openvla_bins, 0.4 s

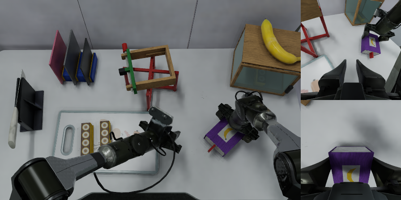R 286 95 1000, 7 35 93, 69 66 -30, 90. L 73 102 926, 57 -10 82, 75 47 -47, 27. Camera 999, -2 -41 -91

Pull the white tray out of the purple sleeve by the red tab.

126 130 134 127 126 125 205 162 144 130 146 127 134 66
